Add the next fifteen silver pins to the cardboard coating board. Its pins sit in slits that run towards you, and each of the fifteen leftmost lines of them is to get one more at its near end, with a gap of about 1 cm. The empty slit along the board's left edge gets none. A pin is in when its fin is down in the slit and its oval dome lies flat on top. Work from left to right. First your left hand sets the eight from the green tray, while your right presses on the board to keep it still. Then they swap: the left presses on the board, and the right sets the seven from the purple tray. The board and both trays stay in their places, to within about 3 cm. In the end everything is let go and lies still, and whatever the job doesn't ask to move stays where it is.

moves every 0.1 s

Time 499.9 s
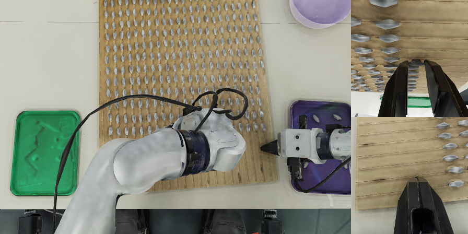C577 R547679273427568504503497600000e580633227 L498679275464593497509500400017e488615258

R502509493496501498500 L498504498e501496500
R502509494496501498500 L499503498e502494500
R502509494496501498500 L499504497
R502509493496501498500 L499504498
R502509494496500498500 L498503499
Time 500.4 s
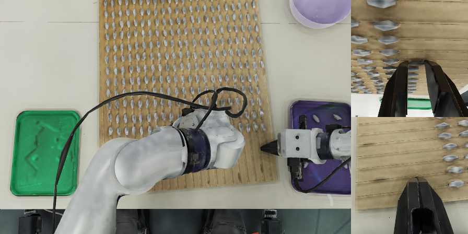C577 R547679273427568504503497600000e580633227 L498679275465594497508500400017e488614258

R502509494496500498500 L498502499
R502509493496500498500 L498502499
R502509493496500498500 L498502499
R502509493496500498500 L498502499
R502509494496501497500 L498502499
R502509494496501498500 L498502499
R502509493497500498500 L498501499
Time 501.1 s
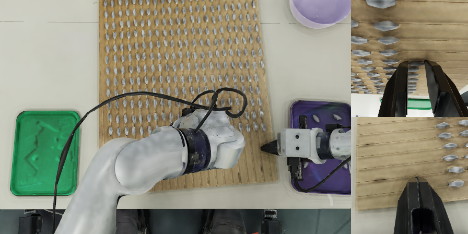C577 R547679273427568503503498600000e580633227 L498679275465594497508500400017e488614258

R502509494497500498500 L498501499
R502509493497500498500 L498501499
R502509494496501498500 L498501499
R502509493496500498500 L498501499
R502509493496501498500 L498501499500500500514
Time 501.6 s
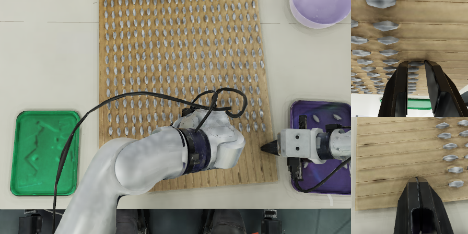C577 R547679273427568504503497600000e580633227 L497679275465594497508500400018e488614258

R502509493496500498500 L498501499500500500507
R502509494496500498500
R502509494496500498500 L500501497
R501509494497500498500 L500501498
R502509493497500498500 L500501498
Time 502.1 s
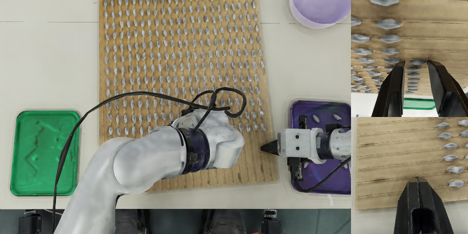C577 R547679273427568503503498600000e580633227 L497679275465594498508501400024e488614258

R502509493497500498500 L500501498
R502500494496501497500 L500497498
R502491494496501497500 L500493498
R507482495496500492525 L497490496500499493500
R509474499499499488525 L496488498502499484500
